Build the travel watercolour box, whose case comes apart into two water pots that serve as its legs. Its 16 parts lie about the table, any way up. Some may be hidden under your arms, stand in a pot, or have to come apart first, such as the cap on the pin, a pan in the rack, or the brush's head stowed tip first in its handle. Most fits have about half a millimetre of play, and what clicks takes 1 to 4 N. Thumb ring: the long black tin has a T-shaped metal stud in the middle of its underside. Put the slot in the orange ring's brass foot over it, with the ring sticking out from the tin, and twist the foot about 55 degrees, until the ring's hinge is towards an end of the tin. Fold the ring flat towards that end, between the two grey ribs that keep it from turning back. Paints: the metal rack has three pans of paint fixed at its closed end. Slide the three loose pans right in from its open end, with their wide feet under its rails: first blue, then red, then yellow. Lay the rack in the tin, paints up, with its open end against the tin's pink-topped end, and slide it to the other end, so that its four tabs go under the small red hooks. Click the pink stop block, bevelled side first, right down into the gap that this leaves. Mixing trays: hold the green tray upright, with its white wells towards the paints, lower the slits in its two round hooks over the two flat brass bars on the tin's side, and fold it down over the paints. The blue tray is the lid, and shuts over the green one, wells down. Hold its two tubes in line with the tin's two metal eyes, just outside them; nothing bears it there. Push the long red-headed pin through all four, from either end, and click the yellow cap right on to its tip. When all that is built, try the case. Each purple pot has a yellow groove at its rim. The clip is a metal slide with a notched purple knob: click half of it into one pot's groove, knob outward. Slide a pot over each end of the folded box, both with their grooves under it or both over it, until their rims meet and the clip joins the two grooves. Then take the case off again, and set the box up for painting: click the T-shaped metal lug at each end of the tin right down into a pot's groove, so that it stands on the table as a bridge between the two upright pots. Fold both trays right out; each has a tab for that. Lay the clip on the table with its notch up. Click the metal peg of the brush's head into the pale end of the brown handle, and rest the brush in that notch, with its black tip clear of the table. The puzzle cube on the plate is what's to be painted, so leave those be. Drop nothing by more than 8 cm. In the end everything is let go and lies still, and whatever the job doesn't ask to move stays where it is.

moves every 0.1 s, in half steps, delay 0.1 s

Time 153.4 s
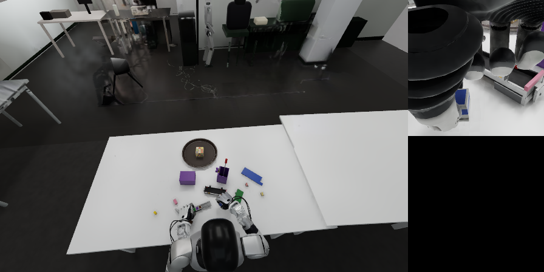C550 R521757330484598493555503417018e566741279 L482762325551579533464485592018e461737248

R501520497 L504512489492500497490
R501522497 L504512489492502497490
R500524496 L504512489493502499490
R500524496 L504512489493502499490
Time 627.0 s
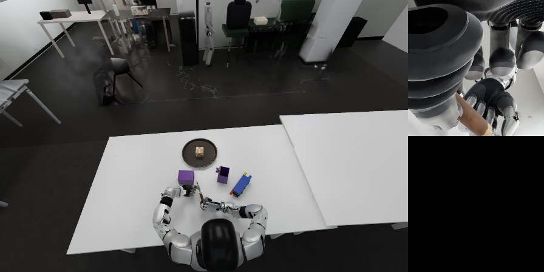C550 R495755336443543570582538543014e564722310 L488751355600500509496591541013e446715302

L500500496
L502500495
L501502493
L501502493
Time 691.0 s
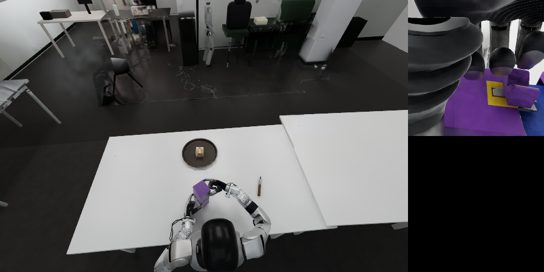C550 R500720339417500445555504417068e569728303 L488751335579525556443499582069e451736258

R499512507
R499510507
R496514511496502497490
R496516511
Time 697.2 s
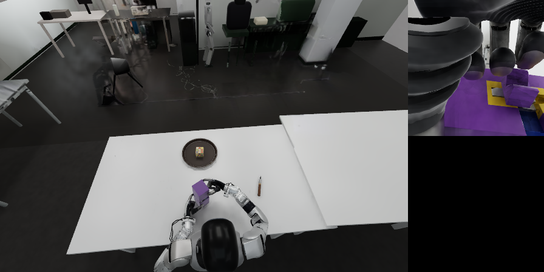C550 R498725342416500446554501416068e567729303 L488751335579525556443499582069e451736258

R500508500
R502506499
R502506499
R500506500
R500504500
R500504500
R500504500
R500504500
R500504500
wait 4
R502500499
R502496499
R504494500
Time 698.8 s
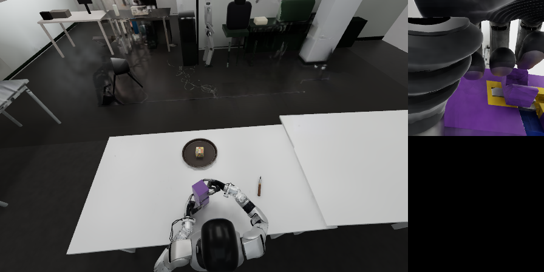C550 R498725342416500446554501416068e567729303 L488751335579525556443499582069e451736258

R506494499
R504482498
R504480498504500504490
R502482499504500504490
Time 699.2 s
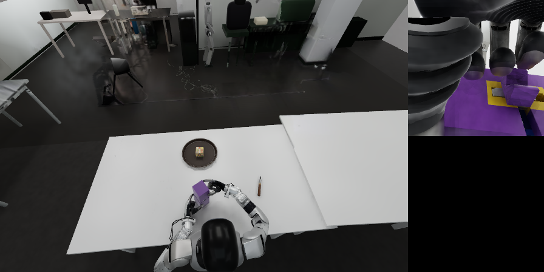C550 R499727341415502447553497415068e568729303 L489751334580525555443499582069e451736258

R502484499504498507490
R500486500504498507490
R500488500504498507490
R500490500504500507490
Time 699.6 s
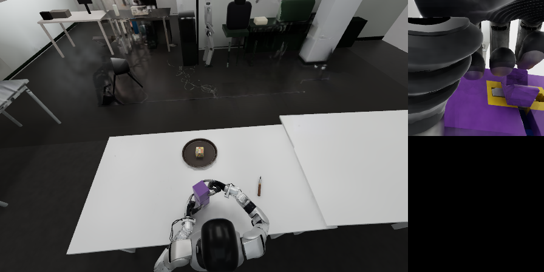C550 R499727341416502447553497416068e568729303 L489751334580525555444499583069e451736258

R500490500504500507490
R500490500504498504490
R500492500504498504490
R500490500504498504490
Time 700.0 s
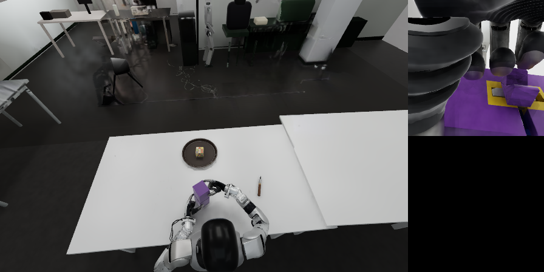C550 R499728341415501447553497415068e568729302 L489751334580525555444499583069e451736258

R500490500
R500488500
R500488500
R500488500
R500488500
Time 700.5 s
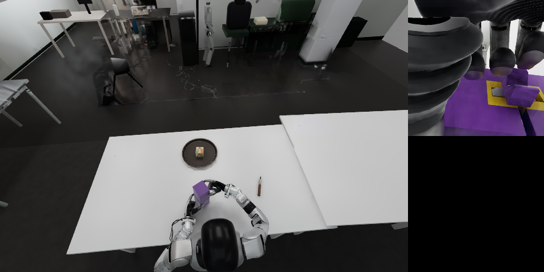C550 R499728341416501446553497416068e567729302 L489751334580525555444499583069e451736258

R500490500
R500490500
R500490500
R498492501
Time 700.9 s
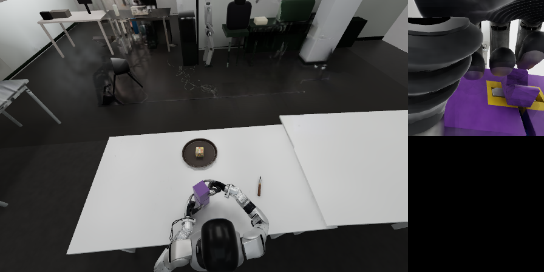C550 R499728341416501446554498416068e567729302 L489751334580525555444499583069e451736258

R498492501
R498492501
R500494500
R500494500
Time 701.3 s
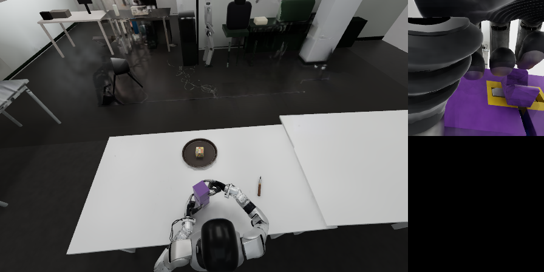C550 R499727341416501446554498416068e567729302 L489751334580525555443499582069e451736258

R500494500
R500496500
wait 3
R500502500
R500506500
R500508500
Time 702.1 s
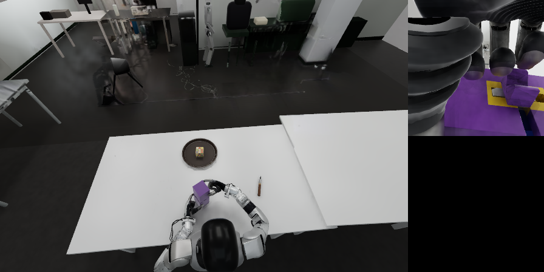C550 R499727341416501446554499416068e567729303 L489751335579525555443499582069e451736258

R500512500
R500516500
R500520500
R500522500
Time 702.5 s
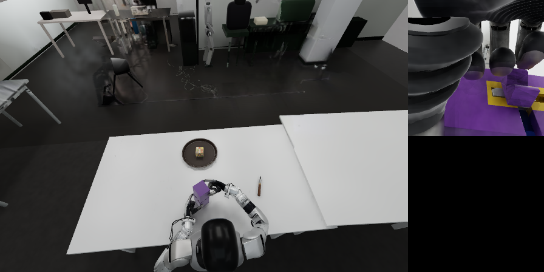C550 R499726341416500446554501416068e567729302 L488751335579525556443499582069e451736258

R500524500
R500528500496502496490
R500530500496502496490
R500532500495502494490
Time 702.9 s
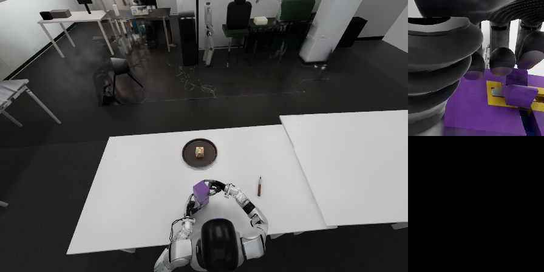C550 R499727341416499445555503416068e567730302 L488751335579525556443499582069e451736258

R500532500494502492490
R500526500496502493490
R500524500495502494490
R500522500495502494490
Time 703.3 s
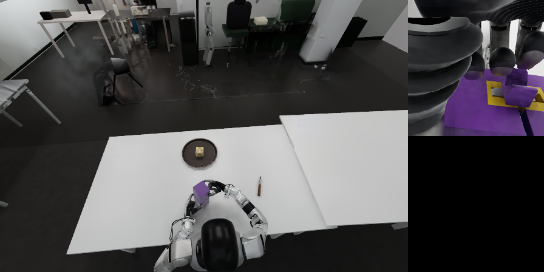C550 R499728341416499445555503416068e566730302 L488751335579525556443499582069e451736258

R500522500495502494490
R500522500495502494490
R500520500496502496490
R500516500
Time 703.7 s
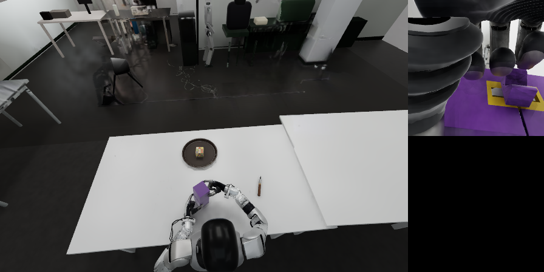C550 R499729341416499446554502416068e566730302 L488751335579525556443499582069e451736258

R502510499
R502510499
R500510500
R500508500
R502508499
R502508499
R499508498
R500508500
R500508500
R502508499
R502512499
R501514497
R501518497
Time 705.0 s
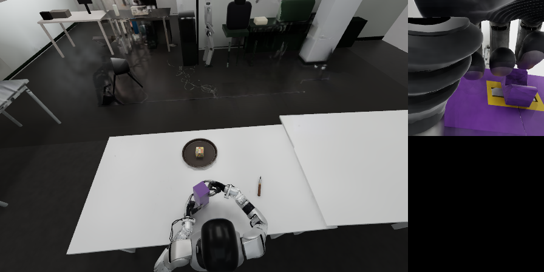C550 R499729341416499446554502416068e566730302 L488751335579525556443499582069e451736258

R499520498
R499520498
R500522500495500494490
R500520500495502494490
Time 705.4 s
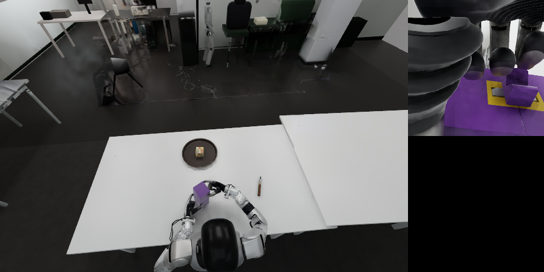C550 R499729341416499445555504416068e566731302 L488751335579525556443499582069e451736258

R500520500495502494490
R500520500495502494490
R500520500495502494490
R500520500495502494490
R500520500495502494490
R500520500495502494490
R500520500495502494490
R500520500495502494490
R500520500495502494490
R500520500495502494490
R500520500495502494490
R501520502495502494490
R500516500495502494490
R501510502495502494490
R501506502495502494490
R500502500495502494490
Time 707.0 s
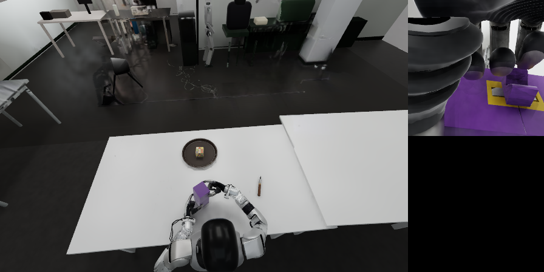C550 R499729341416499446554503416068e566731302 L488751335579525556443499582069e451736258

R500500500496502496490
R500498500
R502498499497498499515 L500500500500500500514
R502498499497498499515 L500500500500500500513
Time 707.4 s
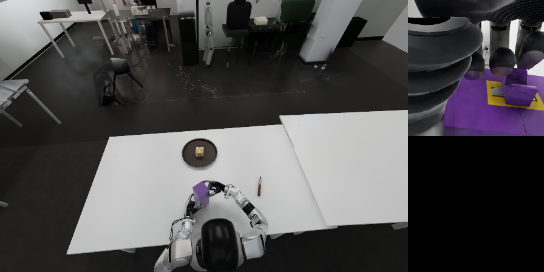C550 R499729341415500447553501415068e566730302 L488751335579525556443498582069e451736258

R503498501500498500511 L500500500500500500510
R499488498
R496486497504498504500
R496486497
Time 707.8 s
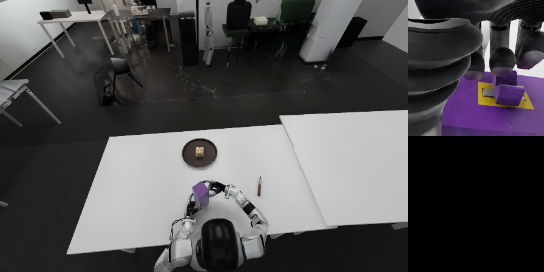C550 R500731342415501447553497415076e567730302 L489751334580525555443499582075e451736258

R496490497
R498492501
R499494503
R500496500
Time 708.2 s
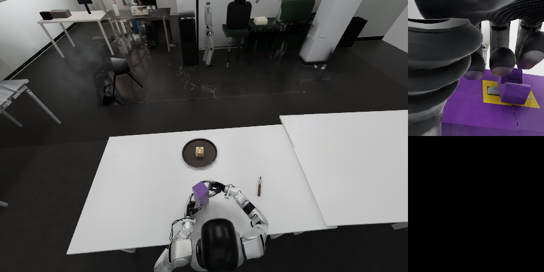C550 R499730341416501446554499416076e567730302 L489751334580525555443499582075e451736258

hold
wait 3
R498496501501496502500 L501500502
R494494501501492502500
R492494502501492502500 L502498504500498500500
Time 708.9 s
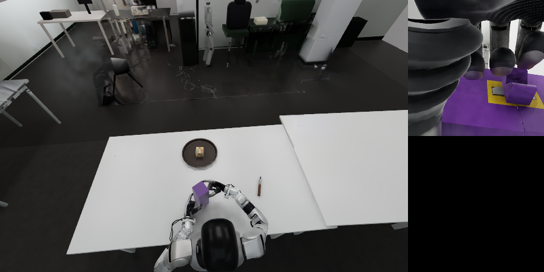C550 R499729341416501445555500416076e566730302 L488751335579525555443498582075e451736258

R494496501500492500500
R496498500500496500460 L503498501500498500460
R497502499500498500460 L503498501500498500460
R499502498500498500460 L503496501502498499460
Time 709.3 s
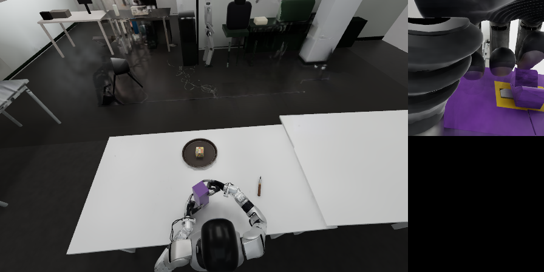C550 R498728342418500442558501418068e565729304 L488751335579525556442499581070e451736258

R499502498500498500460 L502498499502500499460
R498502496499498498460 L502498499502500499460
R496502497
hold
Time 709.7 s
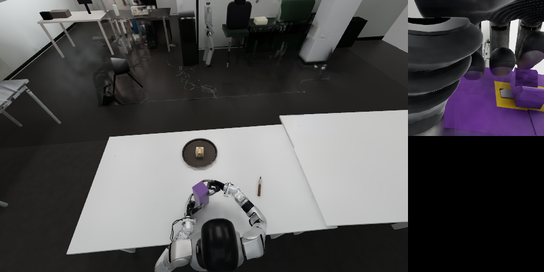C550 R498728342418500442558501418068e565729304 L488751335578525557442499581070e451736258

hold
hold
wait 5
R500500500 L503502501
R500498500 L503506501
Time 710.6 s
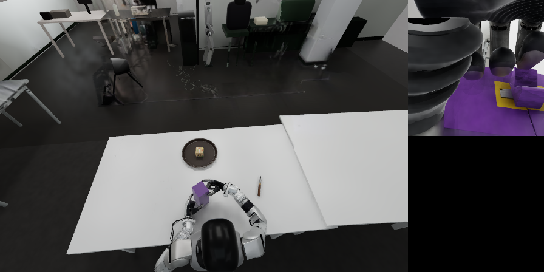C550 R498728342419501442558501419068e565729304 L488751335578525557441498581070e451736258

R500494500 L503510501
R502490499 L502512499
R501488497 L500514500
R499486498 L500516500
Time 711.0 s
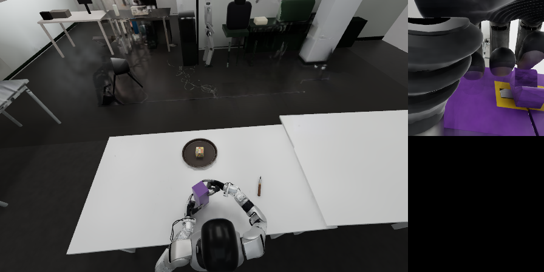C550 R498727342418501442558500418068e565729304 L489751335578523558441497581070e452736258

R500482500 L500516500495500503490
R500480500 L500516500493500504490
R499478498 L499514498493500504490
R499474498503498505490 L497516499493500504490
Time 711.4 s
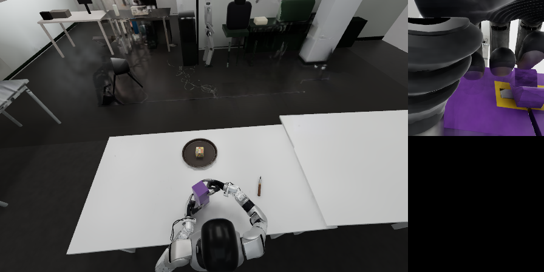C550 R498727342418502443557498418068e566728304 L489751335579522558442496581070e452736258

R501476497504498507490 L497514499493500504490
R501476497504498509490 L497514499493500504490
R500476496506498508490 L497514499493500504490
R498476496506496508490 L497512499
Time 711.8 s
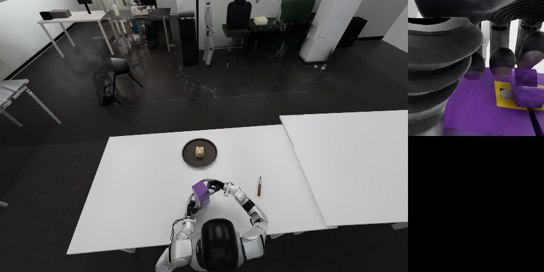C550 R498727342418502443557496418068e566728305 L489751335579522557442497581070e452736258

R498478496504496509490 L496512497
R500478496504496509490 L496512497
R502480499504498507490 L496512497
R500488500 L496512497
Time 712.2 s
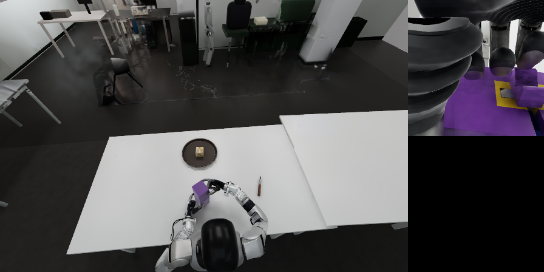C550 R498725342418501442558499418068e566728305 L489751335579522557442497582070e452736259

R498496501 L496510497
L496510497
L496510497
L496510497
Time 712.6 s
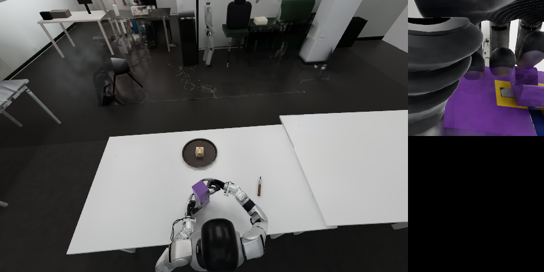C550 R498724341419501442558500419068e566728305 L489751335579522557442497582070e452736259

L496510497
L496510497
L496510497
R502504504499502503490 L496510497
R503506505498502505490 L496510497
R505512506499502507490 L496510497
R504518504 L496510497
R504522504 L496510497
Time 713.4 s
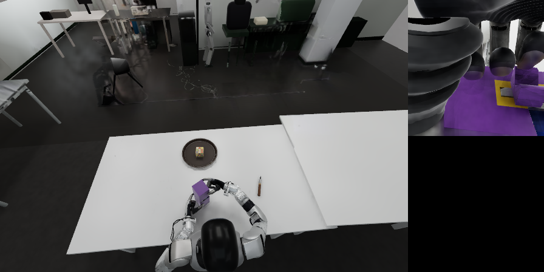C550 R498724342419498442558503419068e566728305 L489751335579522557442497581070e452736259

R502524504 L496510497
R502528504497504495490 L496510497
R502530504497504495490 L496510497
R502532504496504493490 L496510497
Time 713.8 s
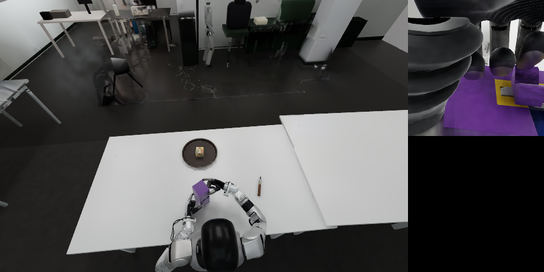C550 R498724342419496441559506419068e565729304 L489751336579522557442497581070e452736259

R502534504494504492490 L496510497
R502536504494504492490 L498510496
R502538504494504492490 L498510496
R502536504493504490490 L498510496
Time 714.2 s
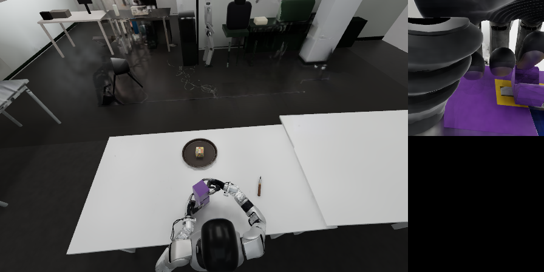C550 R498724342419496441559508419068e564729304 L489751336579522558441497581070e452736259

R502536504492504488490 L497508495
R502536504492504488490 L497508495
R501534502493504490490 L498508496
R501534502492504488490 L498508496
R502534504492504488490 L498508496
R501534502492504488490 L498508496
R501534502493504490490 L498508496
R501534502493504490490 L498508496
R501534502493504490490 L498508496
R502534504492504488490 L497508495
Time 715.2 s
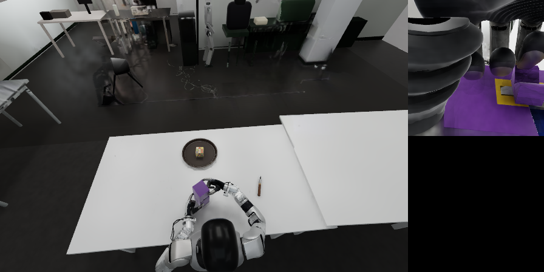C550 R498724342420495441559509420068e564730304 L489751336579522558441497581070e452737259

R502534504490504489490 L498508496
R501534502490504489490 L498508496
R502526504493504490490 L498508496
R502518504493504490490 L498508496
R502510504491504491490 L498508496
R504502503491504491490 L498508496
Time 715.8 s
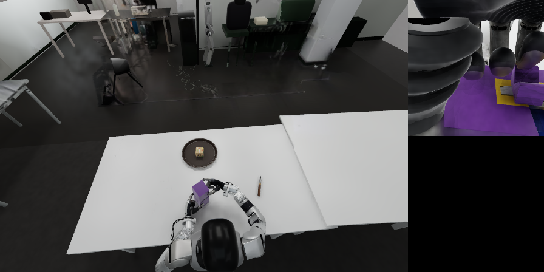C550 R498725342419496441558506419068e564730304 L489751336579523558442497581070e452736259

R505498502495502494490 L498508496
R505494502 L499506498
R504500504 L499504498
R504504504 L499504498
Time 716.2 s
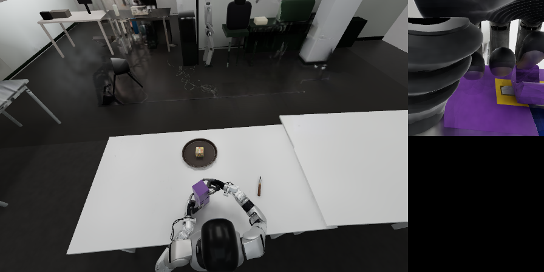C550 R498724342419496442558503419068e565729304 L489751336579523557442497581070e452736259

R504510504 L499506498
R504512504 L499506498
R504516504 L497506499
R504518504 L497506499
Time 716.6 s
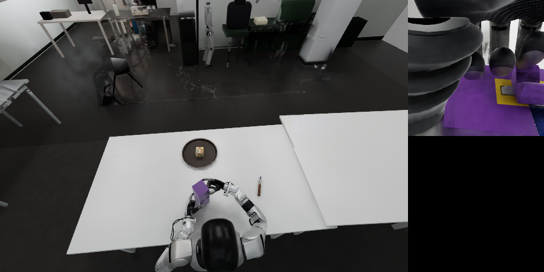C550 R498724342419496441559503419068e565729304 L489751336579523557442497581070e452736259

R504520504 L499504498
R504522503 L499504498
R504522503497504495490 L499504498
R504520503497502495490 L499506498
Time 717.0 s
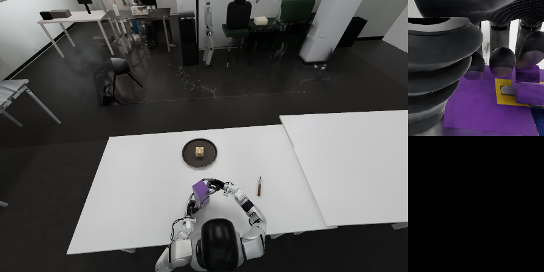C550 R498724342419495441559504419068e565729304 L489751336579523557442497582070e452736259

R504520503497502495490 L499506498
R504518503499502494490 L497506499
R504518503499502494490 L497504499
R504516503 L499504498
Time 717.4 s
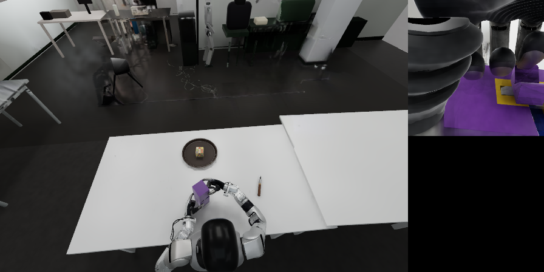C550 R498725342419496441559504419068e565729304 L489751336579523557442497582070e452736259

R504510503 L499504498
R503506501 L499504498
L499504498
L499504498
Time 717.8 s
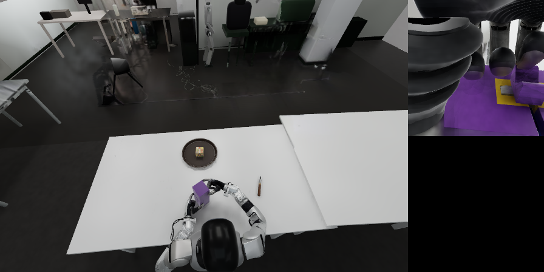C550 R499726342419497442558503419068e565729304 L489751336579523557442497582070e451736259

L497506499
L497506499
L497506499
L499504498
R501504502 L499504498
R501506502 L499504498
R500510500 L499504498
R500512500 L499504498
R500514500 L497506499
R500514500 L497506499
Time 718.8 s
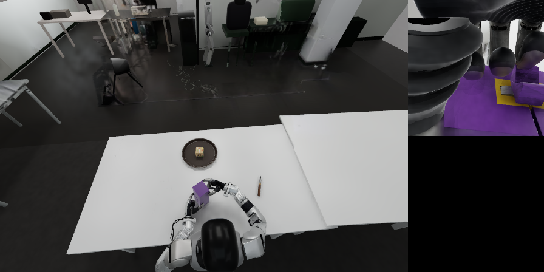C550 R499727342419497442558503419068e564730304 L489751336579523557442497582070e451736259

R498514501 L497506499
R498518501 L499504498
R498518501 L499504498
R498516501 L499504498
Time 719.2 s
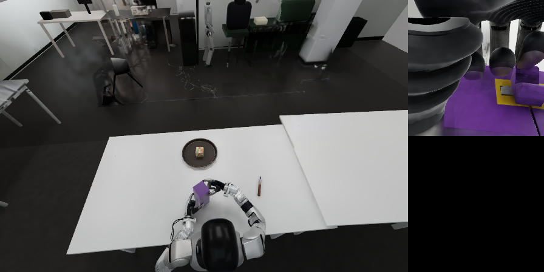C550 R499727342419496441559505419068e564730304 L489751336579523557442497582070e451736259

R498516501496502496490 L497506499
R498516501496502496490 L497506499
R498516501496502496490 L497504499
R498516501496502496490
R498516501496502496490 L499504498
R498516501496502496490 L499506498
R496516502496502496490 L499506498
R496516502496502496490 L497504499
R496516502496502496490 L497504499
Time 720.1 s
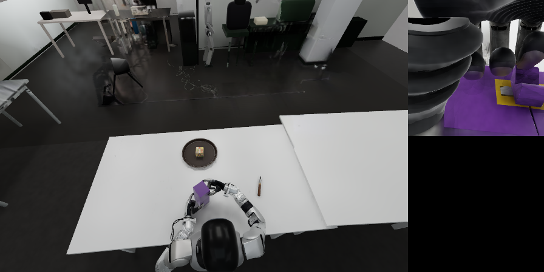C550 R499727342419496441558506419068e564730303 L489751336579523557442497582070e451736259

R497516499496502493490 L497506499
R498514501496502493490 L499506498
R497514499497502495490 L499504498
R497514499496502496490
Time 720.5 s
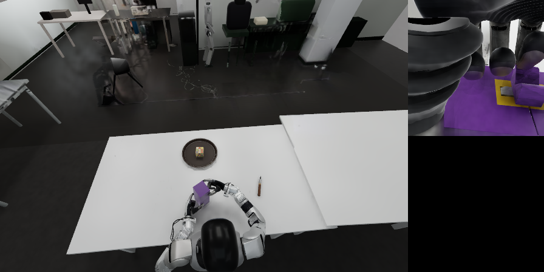C550 R499728342419496442558506419068e564730303 L489751336579523557442497582070e451736259

R497514499496502496490 L497504499
R497514499496502496490 L497506499
R497514499497500495490 L497506499
R498514501494500496490 L499504498
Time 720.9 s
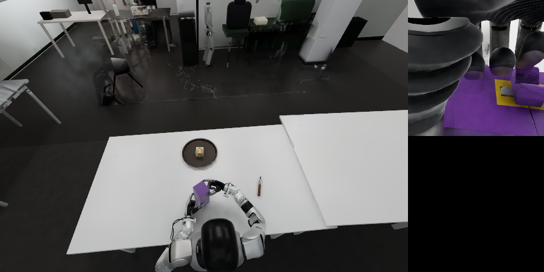C550 R499728342419496442558506419068e564730303 L489751336579523557442497582070e451736259

R496516502492500497490 L499504498
R496516502490500498490 L497504499
R496516502487500497490 L497506499
R496516502487502497490 L497504499
R496516502489502496490 L499504498
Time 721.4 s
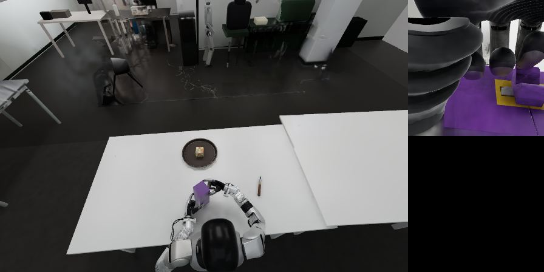C550 R499728342419494442558505419068e564731303 L489751336579523557442497582069e451736259

R496516502490500498490 L499504498
R496518502492500497490 L497506499
R496516500492500497490 L497506499
R496516500493502495490 L497506499
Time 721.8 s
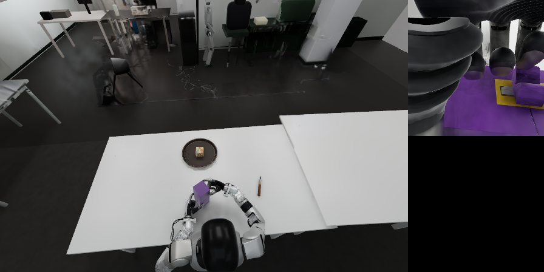C550 R499728342419493441558505419068e563731303 L489751336579523557442497582069e451736259

R496516502493502495490 L499504498
R496518502491502495490
R498516501493502495490
R497516499493502495490 L497504499
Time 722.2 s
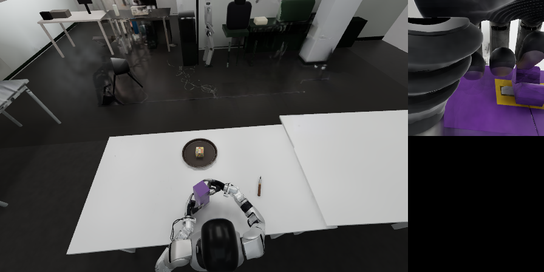C550 R499728342419493441558504419068e563731303 L489751336579523557442497582069e451736259

R497516499493502495490 L497504499
R498516501494502496490 L497504499
R498516501494502496490 L497504499
R498516501494502496490 L497504499
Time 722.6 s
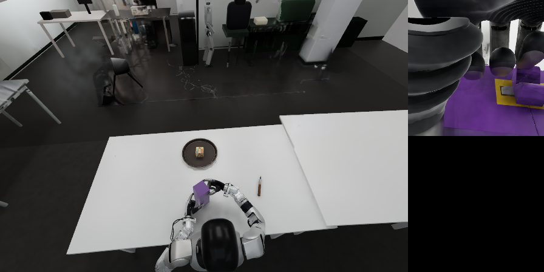C550 R499728342419493442558504419068e563731303 L489751336579523557442497582069e451736259

R497516499494500496490 L499504498
R499512498 L497506499
R498508496498500496490 L497506499
R501504493501502497490 L497508499
R502502490504502500490 L497506499
R505500487507500501490 L496508500
